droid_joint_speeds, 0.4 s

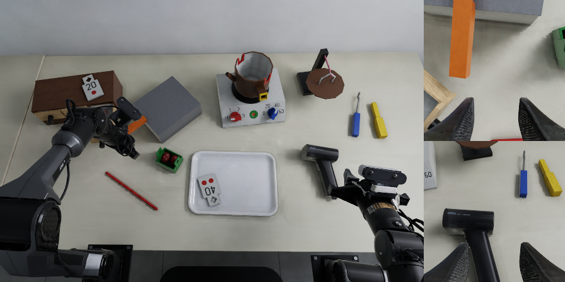R joints 3 39 -18 -1 23 2, 225 -325 176, 78 -7 -62, -10 -100 0, 45. L joints -4 93 -57 -3 46 42, 329 287 111, 24 -3 -97, -64 -76 -13, 40. Camera 0 -1 855, 41 5 -91, 5 -100 -3

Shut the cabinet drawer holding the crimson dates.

[0.00, 0.00, 0.00, 0.00, 0.00, 0.00, 0.53, 0.40, -0.18, 0.29, -0.09, -0.38, -0.80, 0.60]
